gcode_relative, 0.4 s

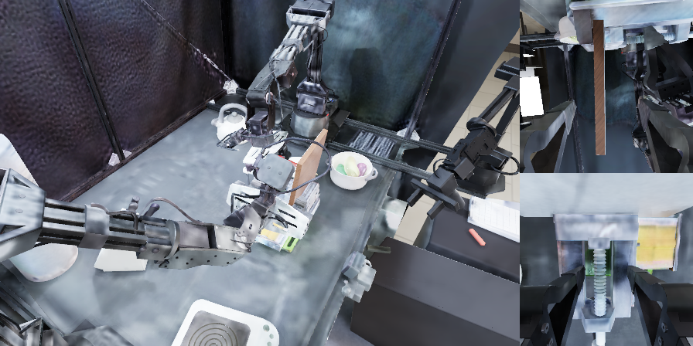R -83 -63 111, -21 4 -98, -3 100 4, 44. L -153 26 186, 7 -95 -32, 100 4 9, 57. Camera -342 448 637, 39 -65 -65, -86 -51 0

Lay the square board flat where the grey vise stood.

T1 G91 G1 X0.1 Y0.5 Z-0.1 A0.0 B0.0 C0.0 S43.6
T2 G91 G1 X-0.4 Y-0.4 Z0.5 A-0.3 B0.0 C0.1 S54.4
